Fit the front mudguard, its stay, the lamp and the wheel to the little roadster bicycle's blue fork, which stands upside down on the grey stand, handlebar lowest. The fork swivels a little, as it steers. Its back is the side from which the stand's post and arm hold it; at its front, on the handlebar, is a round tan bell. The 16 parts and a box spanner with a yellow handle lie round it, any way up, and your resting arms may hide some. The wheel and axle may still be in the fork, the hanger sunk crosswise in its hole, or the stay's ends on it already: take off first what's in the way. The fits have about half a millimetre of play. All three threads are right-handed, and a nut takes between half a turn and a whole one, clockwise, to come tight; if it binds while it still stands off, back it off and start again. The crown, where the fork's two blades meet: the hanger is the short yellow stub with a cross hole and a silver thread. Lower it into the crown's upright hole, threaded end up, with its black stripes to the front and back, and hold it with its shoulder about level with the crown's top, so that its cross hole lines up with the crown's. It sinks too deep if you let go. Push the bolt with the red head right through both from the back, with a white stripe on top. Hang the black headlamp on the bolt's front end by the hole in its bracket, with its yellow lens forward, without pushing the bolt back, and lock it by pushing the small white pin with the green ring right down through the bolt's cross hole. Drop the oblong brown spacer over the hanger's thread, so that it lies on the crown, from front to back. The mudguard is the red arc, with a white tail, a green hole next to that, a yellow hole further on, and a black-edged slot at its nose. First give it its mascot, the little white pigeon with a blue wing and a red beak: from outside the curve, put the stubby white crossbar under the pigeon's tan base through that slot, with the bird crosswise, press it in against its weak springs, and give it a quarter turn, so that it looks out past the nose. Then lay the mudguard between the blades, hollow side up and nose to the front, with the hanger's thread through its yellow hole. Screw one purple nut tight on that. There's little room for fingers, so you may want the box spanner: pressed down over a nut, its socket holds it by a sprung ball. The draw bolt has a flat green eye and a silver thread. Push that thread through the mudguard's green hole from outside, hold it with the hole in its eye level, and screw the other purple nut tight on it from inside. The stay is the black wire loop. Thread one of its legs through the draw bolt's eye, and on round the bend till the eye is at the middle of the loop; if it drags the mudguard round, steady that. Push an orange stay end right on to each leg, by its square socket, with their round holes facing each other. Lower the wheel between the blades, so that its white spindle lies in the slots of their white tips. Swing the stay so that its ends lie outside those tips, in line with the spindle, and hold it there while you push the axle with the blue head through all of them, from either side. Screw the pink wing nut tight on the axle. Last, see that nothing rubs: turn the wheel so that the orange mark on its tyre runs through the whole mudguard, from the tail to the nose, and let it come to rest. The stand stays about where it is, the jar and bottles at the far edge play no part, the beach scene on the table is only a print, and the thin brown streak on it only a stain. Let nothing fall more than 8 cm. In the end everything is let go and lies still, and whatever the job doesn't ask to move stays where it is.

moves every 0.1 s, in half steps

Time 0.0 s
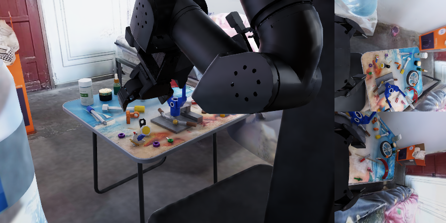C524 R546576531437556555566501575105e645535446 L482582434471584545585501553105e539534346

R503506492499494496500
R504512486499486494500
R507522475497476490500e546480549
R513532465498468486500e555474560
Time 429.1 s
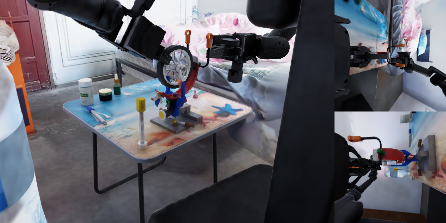C524 R536558494424498435565500424005e635504522 L501560480564557552563500423018e453495372

L500504500
L500502500
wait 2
L500504500
L500508500
L498510500
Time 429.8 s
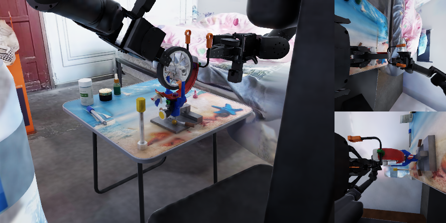C524 R536558494424498435565500424005e635504522 L501561480564557552563500423018e453495373

L498506500
L500506500
L500508500
L500508500
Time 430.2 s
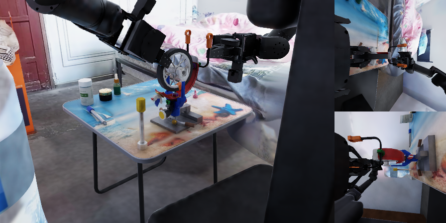C524 R536558494424498435565500424005e635504522 L501563480564557552563500423018e453496373

L500506500
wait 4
L500500500
hold
hold
hold
L500500500500500500517
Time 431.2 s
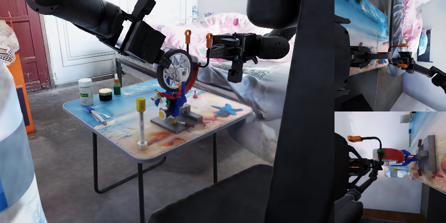C524 R536558494424498435565500424005e635504522 L501563480564556552563500423018e453496373

L500500500500500500517
L500500500500500500515
L500500500500500500505
hold
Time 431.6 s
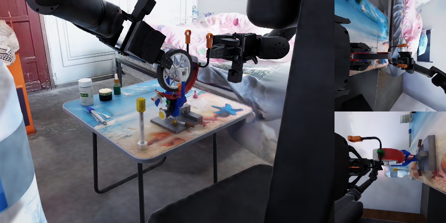C524 R536558494424498435565500424005e635504522 L501563481564556552563500423033e453496373

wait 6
R498500498503500496496 L491494493
R498500498505500495496 L484486486
R498500498505500495496 L485486490
R499500496505502495496 L485486494502502502500
